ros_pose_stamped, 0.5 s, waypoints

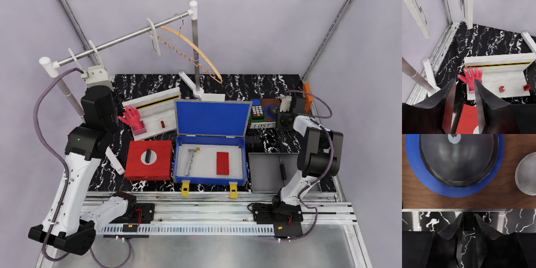R 398 -368 37, 57 3 -82, 6 -100 1, 13. L 294 315 381, 92 30 -25, 30 -95 -3, 24. Camera -171 12 947, 50 0 -86, 0 -100 0
right_pose: {position: {x: 0.3984, y: -0.3682, z: 0.0372}, orientation: {x: -0.954, y: -0.033, z: -0.299, w: 0.004}}
right_gripper: {position: 0.0134}
left_pose: {position: {x: 0.2942, y: 0.3151, z: 0.3811}, orientation: {x: -0.783, y: -0.110, z: -0.603, w: 0.104}}
left_gripper: {position: 0.0241}

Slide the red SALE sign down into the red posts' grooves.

right_pose: {position: {x: 0.3964, y: -0.3691, z: 0.0405}, orientation: {x: -0.954, y: -0.033, z: -0.299, w: 0.003}}
right_gripper: {position: 0.0354}
left_pose: {position: {x: 0.2943, y: 0.3152, z: 0.3809}, orientation: {x: -0.783, y: -0.110, z: -0.603, w: 0.104}}
left_gripper: {position: 0.0242}
